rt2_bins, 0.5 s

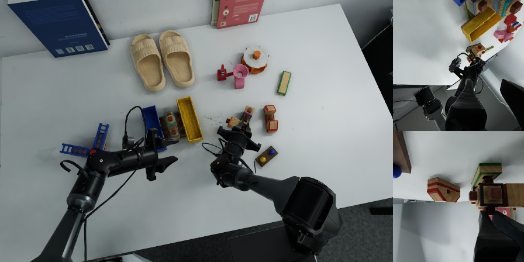R 360 -199 79, 70 -51 -50, 59 80 2, 13. L 301 42 180, 18 -78 -60, 80 -24 55, 47. Camera 118 13 930, 29 -6 -96, -19 -98 0

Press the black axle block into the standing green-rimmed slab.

0 128 128 122 128 128 129 255 128 128 128 128 128 128 134
